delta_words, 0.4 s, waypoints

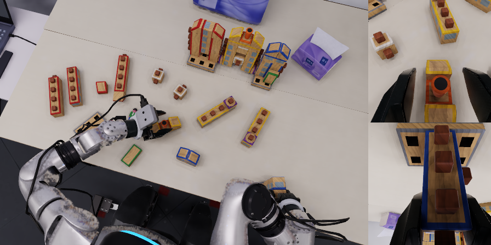R 247 772 38, 3 87 50, -100 4 -1, 32. L -54 789 240, 81 50 31, 36 0 -93, 49. Camera 857, 0 96 29, 100 0 0

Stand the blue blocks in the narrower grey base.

R right 3 down 8 near 9 tipaway 1 tipleft 7 close 32 L right 0 tipaway 0 open 1
